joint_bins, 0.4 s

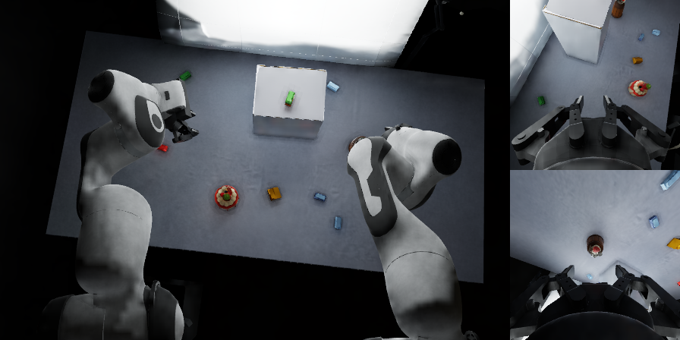R joints 14 35 -13 -101 42 150 70, 738 -203 136, 35 24 -91, -57 82 0, 85. L joints 4 38 5 -87 -34 123 53, 723 271 154, 11 -40 -91, -95 -33 3, 42. Camera 366 62 1308, 21 3 -98, 11 -99 0

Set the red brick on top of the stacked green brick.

128 128 128 128 128 128 128 254 147 146 126 152 139 98 175 125
